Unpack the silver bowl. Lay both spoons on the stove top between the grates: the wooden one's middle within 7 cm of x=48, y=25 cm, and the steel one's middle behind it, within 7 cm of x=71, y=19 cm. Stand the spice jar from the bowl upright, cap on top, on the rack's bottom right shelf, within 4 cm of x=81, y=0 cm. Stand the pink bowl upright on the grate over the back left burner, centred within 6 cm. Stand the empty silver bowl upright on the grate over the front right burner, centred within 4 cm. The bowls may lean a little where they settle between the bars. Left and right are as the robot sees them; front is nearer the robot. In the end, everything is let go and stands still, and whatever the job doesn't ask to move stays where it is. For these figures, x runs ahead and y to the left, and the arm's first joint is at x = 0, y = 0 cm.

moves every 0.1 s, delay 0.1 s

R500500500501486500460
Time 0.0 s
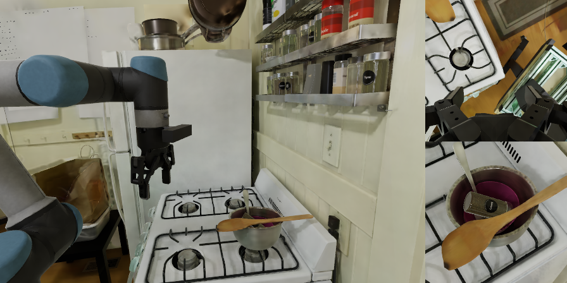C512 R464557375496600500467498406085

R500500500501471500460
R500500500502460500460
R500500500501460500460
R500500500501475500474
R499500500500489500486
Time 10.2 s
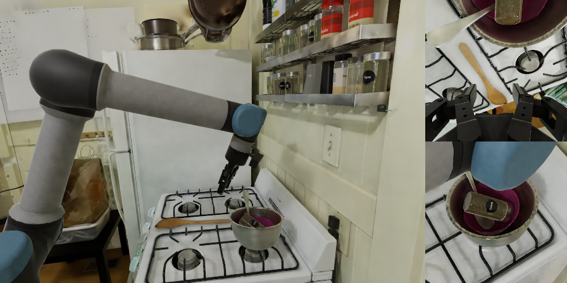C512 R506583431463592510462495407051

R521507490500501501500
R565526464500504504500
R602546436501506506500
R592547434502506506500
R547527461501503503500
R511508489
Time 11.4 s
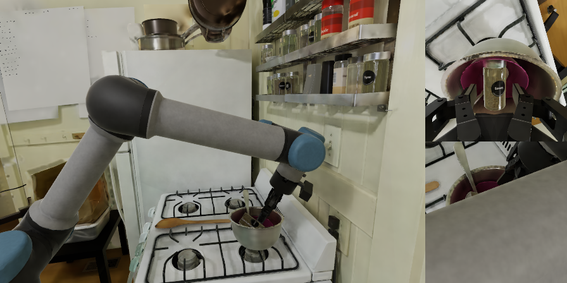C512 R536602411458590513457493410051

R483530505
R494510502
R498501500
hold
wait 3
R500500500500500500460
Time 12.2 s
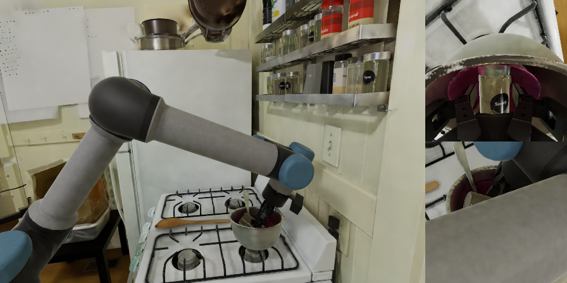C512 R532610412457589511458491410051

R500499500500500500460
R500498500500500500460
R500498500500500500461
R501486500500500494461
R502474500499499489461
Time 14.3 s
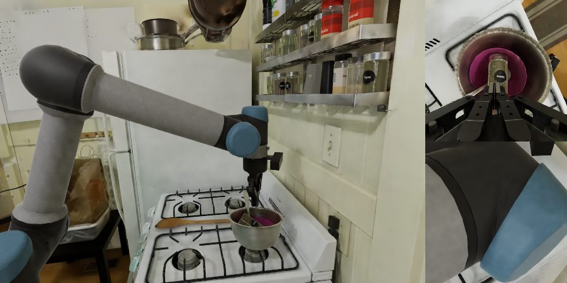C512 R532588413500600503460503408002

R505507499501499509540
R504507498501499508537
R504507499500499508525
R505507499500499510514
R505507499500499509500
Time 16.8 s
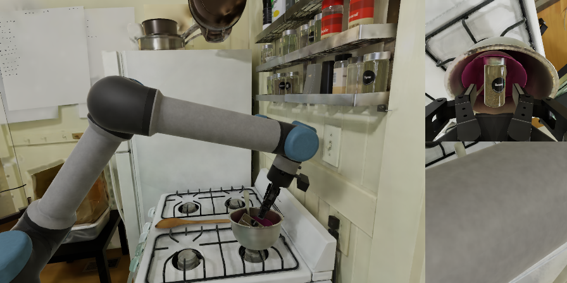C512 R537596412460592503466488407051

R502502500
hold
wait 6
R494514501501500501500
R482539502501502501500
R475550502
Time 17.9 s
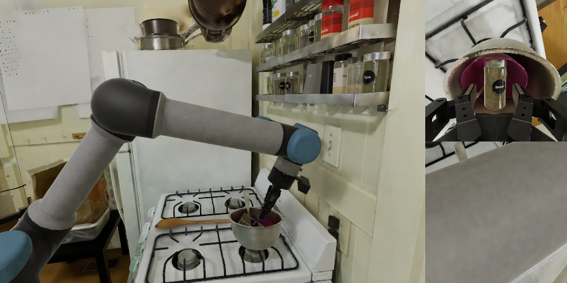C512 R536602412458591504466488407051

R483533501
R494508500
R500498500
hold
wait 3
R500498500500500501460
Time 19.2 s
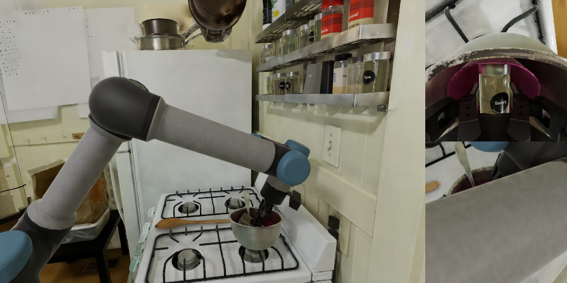C512 R531609412459591504464488407039

R501465500498498483490
R501463501498498480490
R501464502498498478490
R501466503497498478490
R501468503497498478490
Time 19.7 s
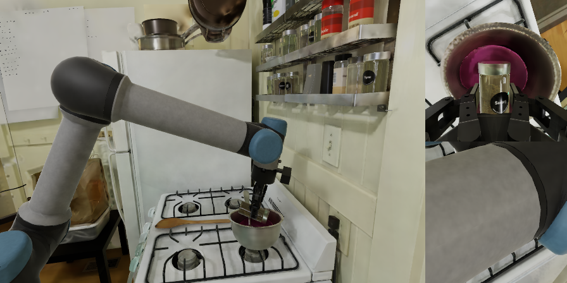C512 R532593413488599500465496407039

R500468503497498478490
R500468502497498478490
R501468502497498478490
R501469502497498478490
R501469503498498478490
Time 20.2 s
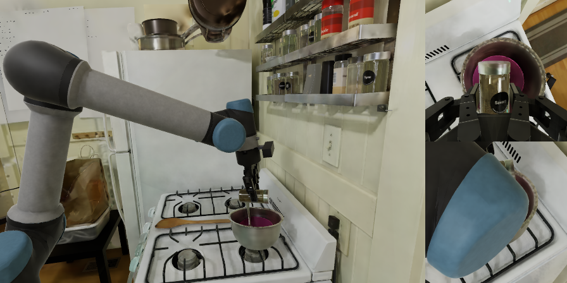C512 R533579414523597496468504405039

R500468503498498478490
R500467503498498478490
R501468503497498478490
R501468503497498478490
R501468503497498478490
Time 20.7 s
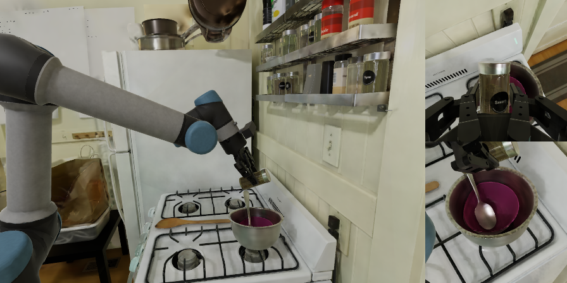C512 R533565415556583494474511404039

R501467503497498479490
R502467503497498479490
R502467503497498478490
R502467503497498478490
R503466503497498478490
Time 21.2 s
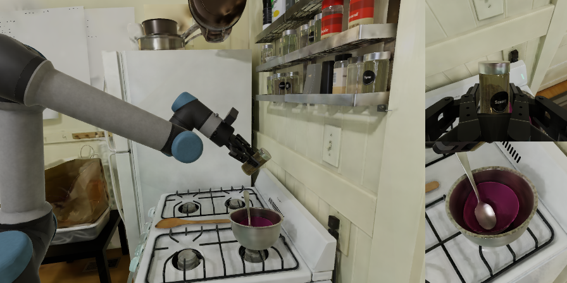C512 R534550416581558494481515403039

R504467504497498479490
R504468504497498479490
R504469504497498479490
R505469504497498479490
R506469504497498479490
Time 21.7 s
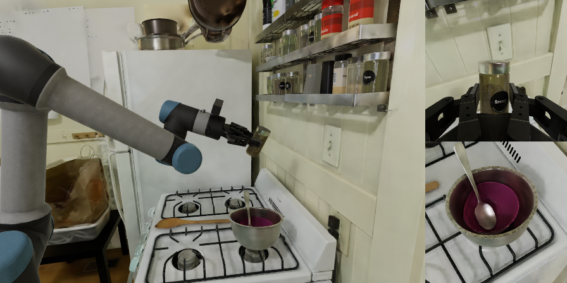C512 R536534418596527495490516402039

R507468505497498479490
R508467505497498478490
R508466505498498478490
R509465505498497478490
R509465505497498479490
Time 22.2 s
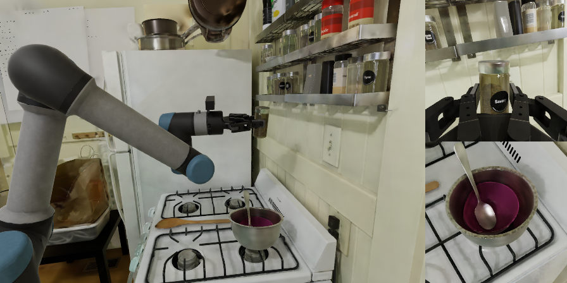C512 R538518420600492498499515401039

R510465505497498479490
R510466505497498478490
R510465505498498478490
R510466505497498478490
R512466505498498479490
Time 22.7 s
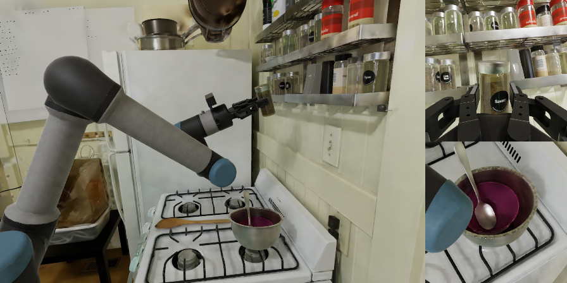C512 R541502422591459502507510401039

R515467504497498478490
R520469504498498478490
R524470504497498478490
R525475504498498481490
R524478503498499483490
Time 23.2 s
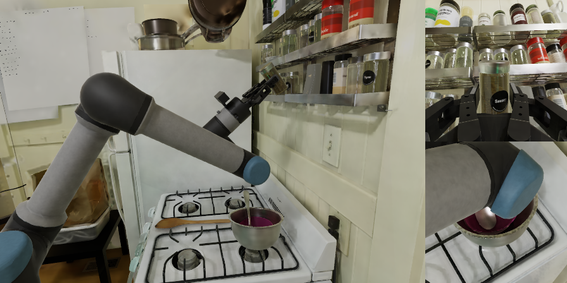C512 R549487424571430507512502401039

R515489502499500491490
R508496501499500496490
R502502500
R502501500
R502501500
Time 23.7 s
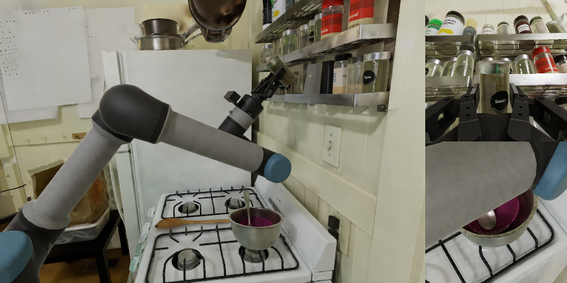C512 R552484424565425508513500401039

R502501500
R502501500
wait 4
R506503500
R511506501
R514508502
R514508503
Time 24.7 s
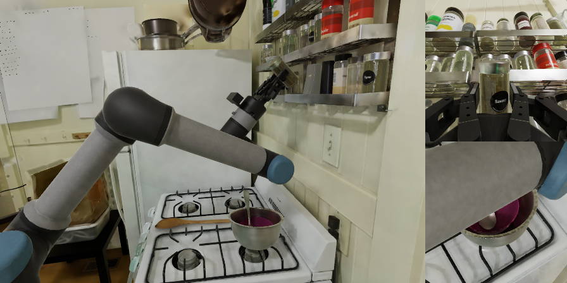C512 R556486425565425508513500401039

R514508503
R514508503
R513508503
R512507503500500501490
R509506502
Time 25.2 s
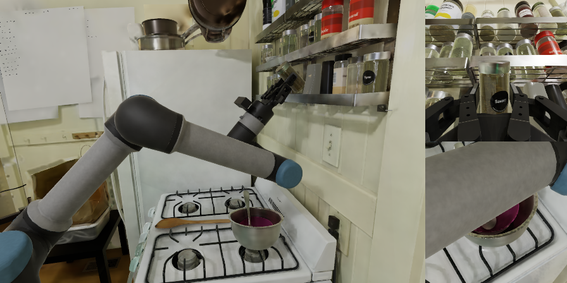C512 R562489426566425508513500401039

R509504502499500506490
R510503502498500510490
R510502502498500513490
R506500501499500510490
R505498501499499512490
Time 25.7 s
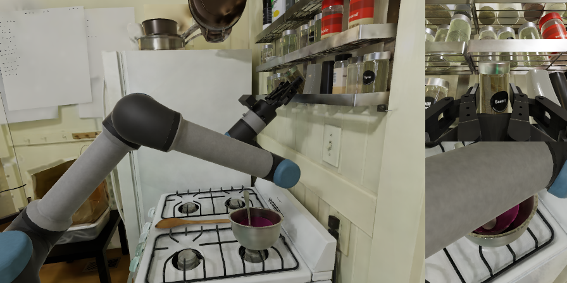C512 R567491426575435510512500401039

R505497501498499515490
R504497501498500515490
R502497501498500513490
R502497501499500513490
R502497502499500514490
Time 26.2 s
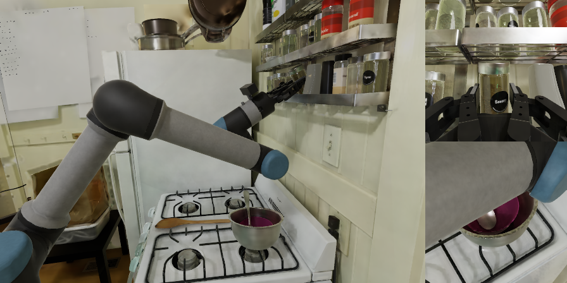C512 R570492427588453512513500401039

R501497501499500509490
R500497501499500508490
R500498501499500507490
R501498501499500509490
R500499501499500508490
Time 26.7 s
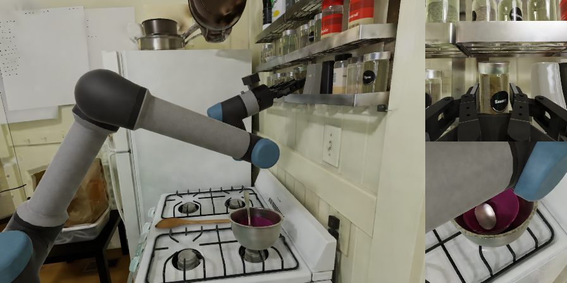C512 R572492427594467512512500401039

R500498501499499507490
R499498501500500505490
R499498501500500505490
R499499501500500505490
R499498500499499505490
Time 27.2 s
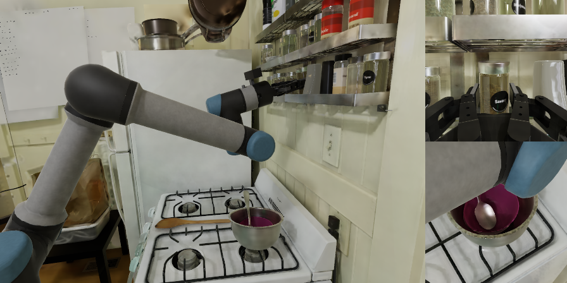C512 R573492427597477512512500401039

R500499501499499505490
R500499500499500505490
R500499500500500505490
R500499500500500505490
R500500501500500506490
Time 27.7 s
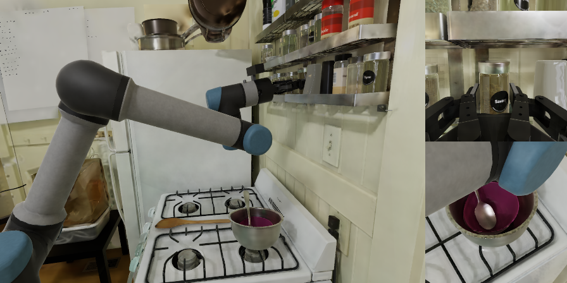C512 R574493427598485513513500401039

R499500501499500504490
hold
R498499501
R498499501
R498499501
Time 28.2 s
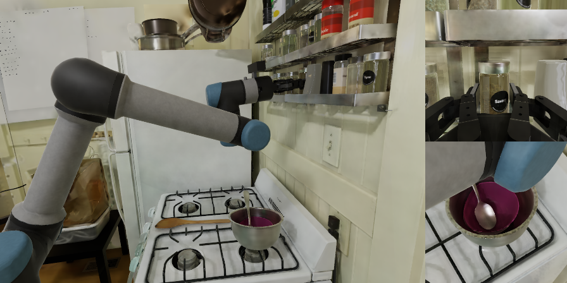C512 R574493427599489513513500401039

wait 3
R499498500500500500514
R500498500500500500513
R488490498500500500513
R476483497500500500507
R460474495
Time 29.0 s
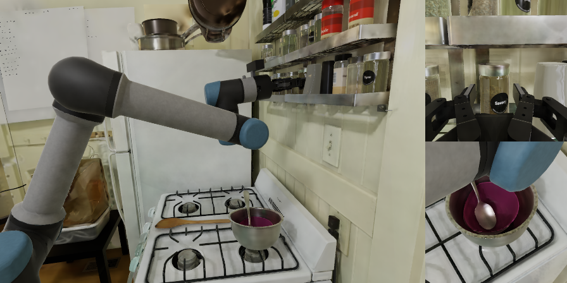C512 R570490427599489513513500401052

R455471494
R451468495503499503500
R452468497506498505500
R453469501510496509500
R454470503512495511500
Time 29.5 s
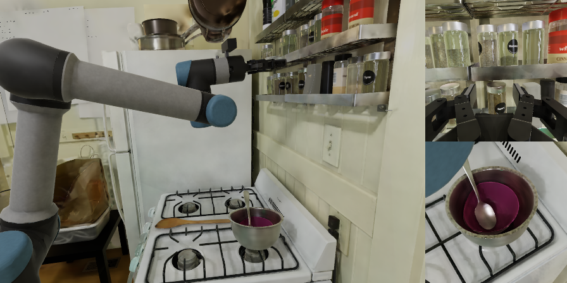C512 R549476425599494515515507401052

R460474504512494511500
R466477504511495510500
R481488503506497506500
R492495502503499503500
hold
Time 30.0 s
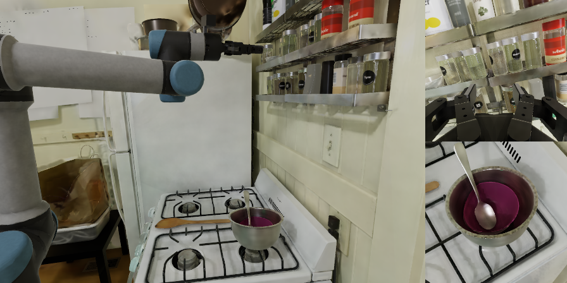C512 R536468427598504521519522404052

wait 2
R502503501
R506511503502499503500
R511523506505498508500
R517536509508497514500
R521549510510498518500
R523560511512498522500
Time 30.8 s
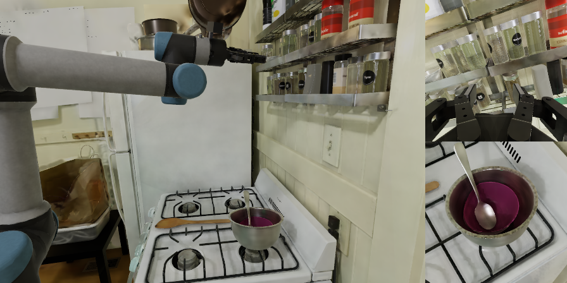C512 R540478430596516524518533407052

R523570511515499525500
R521578510517501529500
R518586508519503533500
R513590506519506536500
R508593505520508538500
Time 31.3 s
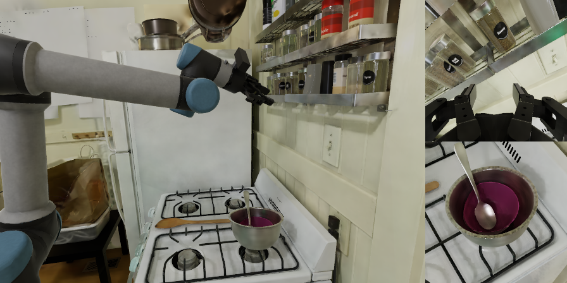C512 R548512434581549532495560420052

R501593503520512539500
R495592501521514540500
R489588499519517541500
R484582498518519541500
R480576497516521540500
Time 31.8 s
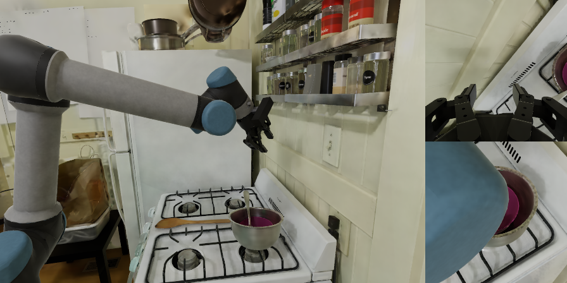C512 R545551435547580538439560448052

R478567496514522539500
R476560496512521537500
R476551496510520534500
R478543497508519530500
R480535497506517527500
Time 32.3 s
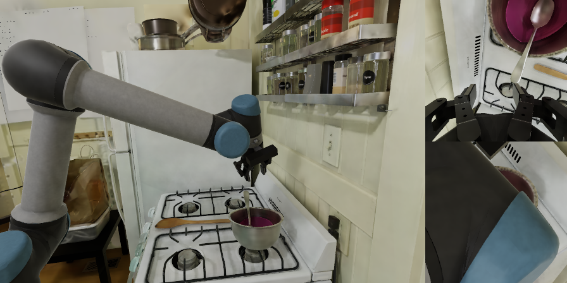C512 R535576434512589544404522483052

R483527497504514522500
R488520497503511516500
R493513498501507510500
R497508498501503505500
R499504499
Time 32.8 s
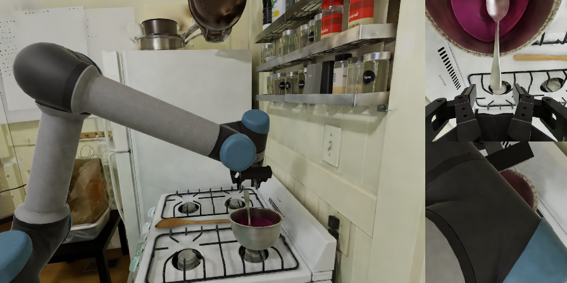C512 R529584434499588547400500498052

R501503499
R501502499
R501502499
R501502499
hold
hold
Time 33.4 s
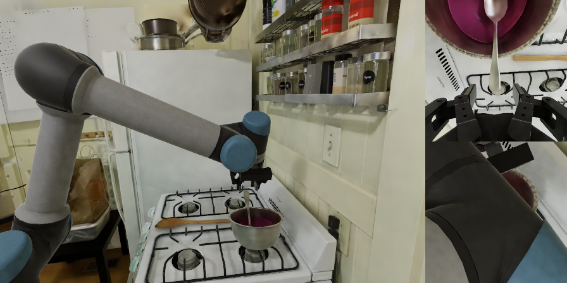C512 R529585434498588547400499498052

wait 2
R500510506
R499529516499500501500
R498538521
R497526514
R498509505
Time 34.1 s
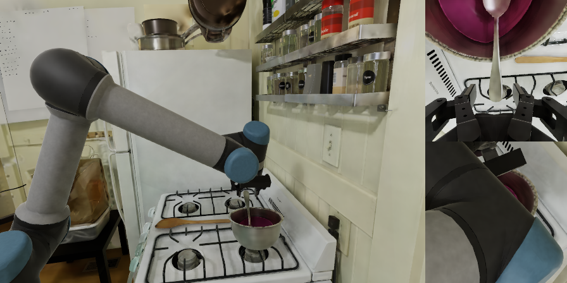C512 R530594439498588547400498498052

R498501500
R498501500
R498501500
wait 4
R500499501500500500460
R500498501500500500460
R500498500500500500460
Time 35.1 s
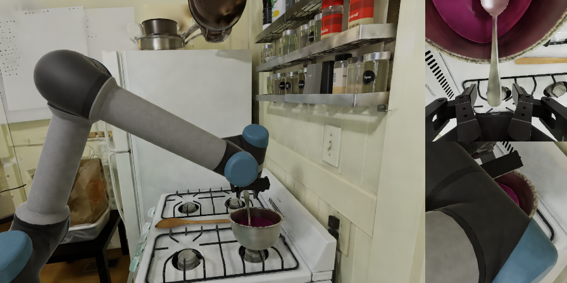C512 R529595439497588547400498498035

R500497500500500499464
R501497500500500499479
R500497500500500500479
R500491499494500500479
R500484499489500500490
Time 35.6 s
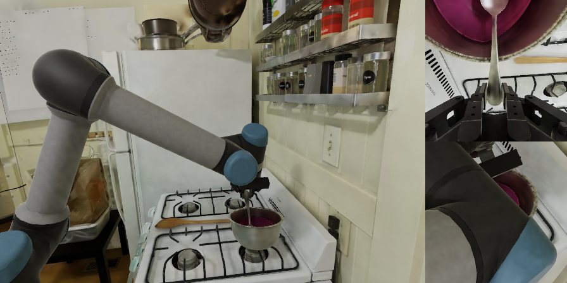C512 R529594439497589545400498498021

R501476500484497498490
R501475500484493497490
R500479502488487494490
R499485503493483493490
R498490504496481493490
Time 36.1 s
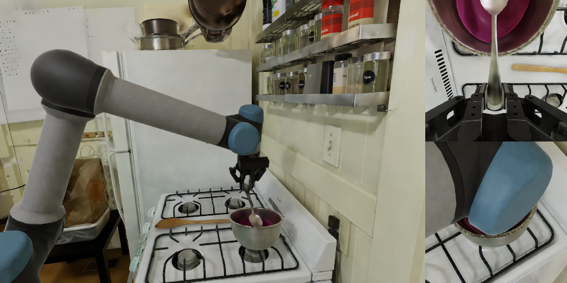C512 R528585439499597526401503485021

R499490504496481493490
R499490503496481493490
R499490504496480493490
R499490504496480493490
R499490504496480493490
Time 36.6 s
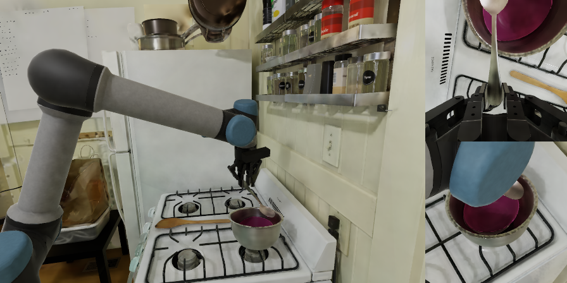C512 R527582441502598519411511455021

R499490503496481493490
R499490504496481493490
R499490504497482493490
R500491504497484494490
R500493502499491496490
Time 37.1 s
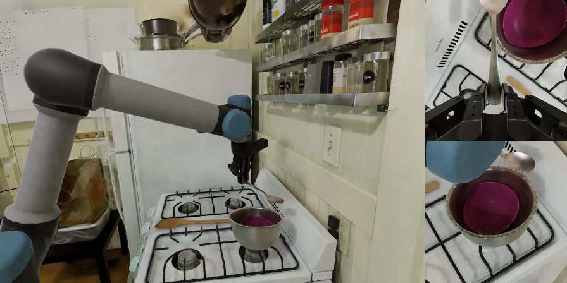C512 R527579442507599515429516431021

R500496501499496498490
R500498500
hold
hold
hold
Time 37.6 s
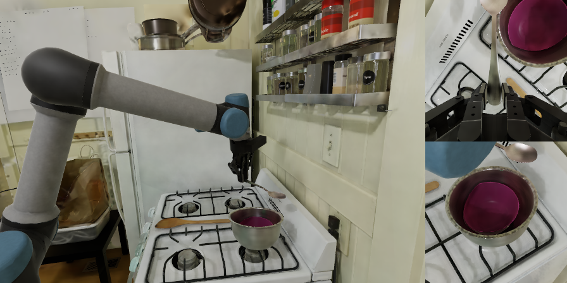C512 R526578442508599514432516428021

R501505502500498499490
R500519508498491498490
R498541515495482496490
R494561522492473495490
R490574525490467494490
R485578525488464493490
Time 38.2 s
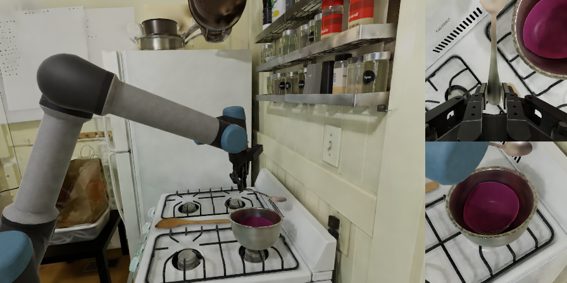C512 R525596449511599510457514411021

R481577523488465494490
R479570519489469495490
R481557514491475497490
R486538508494483498490
R492519503497492499490
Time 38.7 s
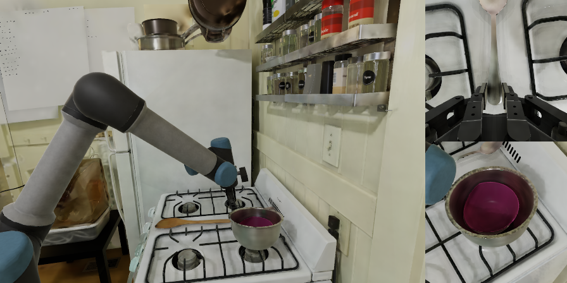C512 R518623458517598501502501400021

R497508500
R498505499
R499504499
R499504499
R499504499
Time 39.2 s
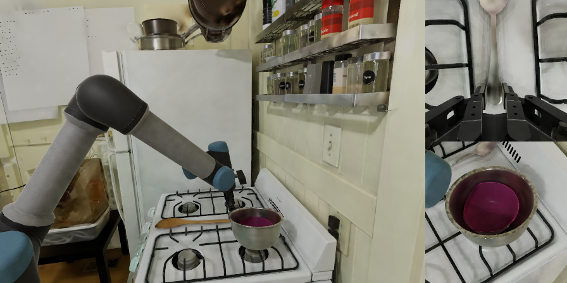C512 R517624458518598501503500400021

R499503499
hold
hold
hold
hold
R500499500500500500514
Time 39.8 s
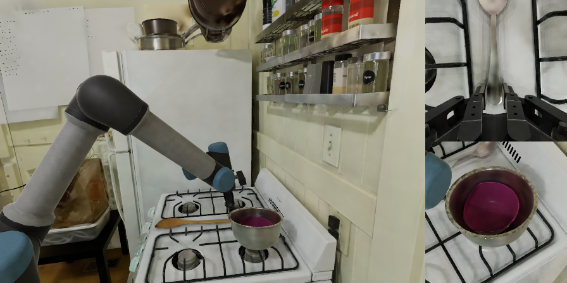C512 R517625458517598501503500400021

R500499500500500500507
R498485498499500501507
R497472496
R501457484493500502500
R506453475488500502500
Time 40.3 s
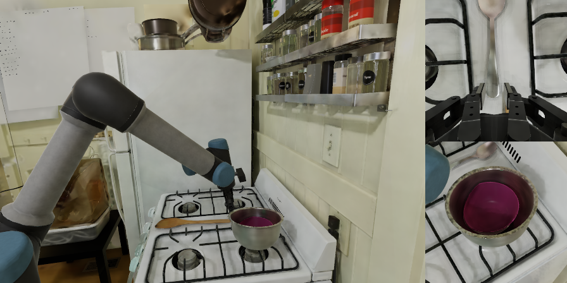C512 R516618456516599498504497400028

R511451465483501503500
R513454462483501504500
R515455460482501504500
R515455460482500504500
R513459464484500503500
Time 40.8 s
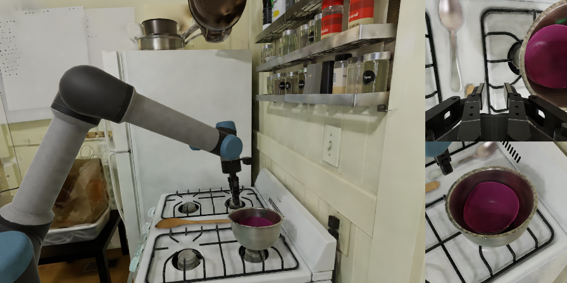C512 R521599439509595470504469405028

R512463468486500503500
R508477482493501502500
R504487493
R501497500
R501497500
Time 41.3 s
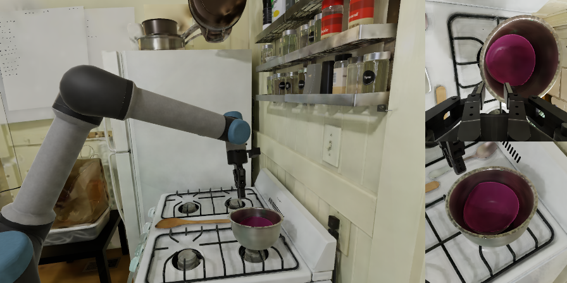C512 R523591431505591459505458409028

R501497500
R501497500
R501498500
R501498500
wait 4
R503502495499498500500
R511507481498492500500
R520513462497485500500
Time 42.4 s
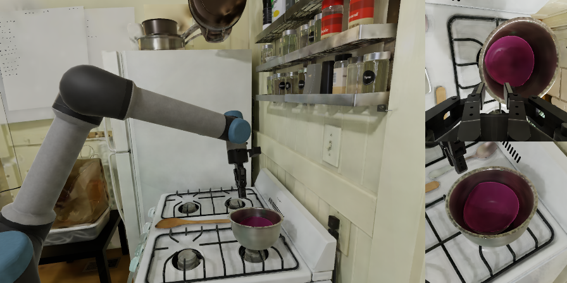C512 R525591429507591458508458410028

R525517447495481500500
R523517442493480500500
R518514447493483501500
R510509463495488501500
R504505482497494501500
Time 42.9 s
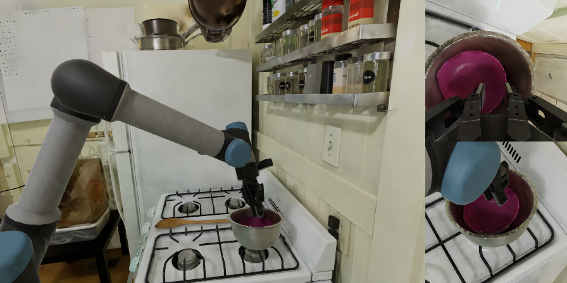C512 R534597406518587454531451419028

R500502495
R499501499
R499502499
R499502499
R499502499
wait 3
R503512495501498500500
R510533486503495501500
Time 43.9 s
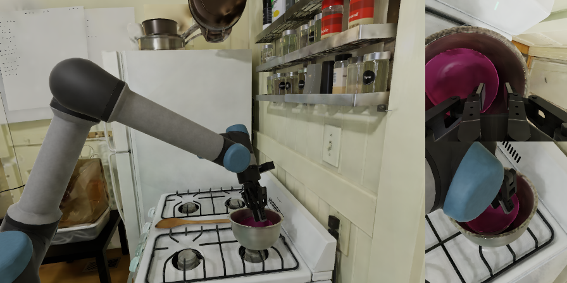C512 R535598405519587454533450420028

R512542481504493502500
R507529487502496502500
R501511496
R499502500
R500502500
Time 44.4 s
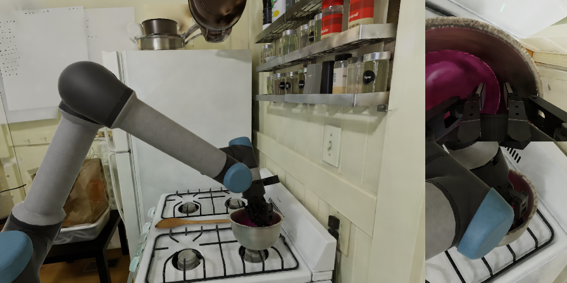C512 R538608400520588457538453421028

hold
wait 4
R500500500506500502472
R500499500512500505472
R500497500518500508474
R500496500519500509484
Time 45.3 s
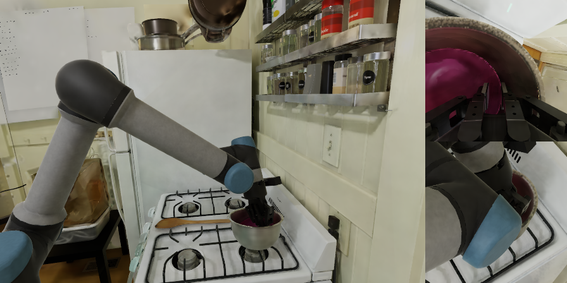C512 R537608400515594468541465416014

R500477501520500510486
R500459501520500509487
R501453500521500509490
R501463499521500508500
R501466503521502507500
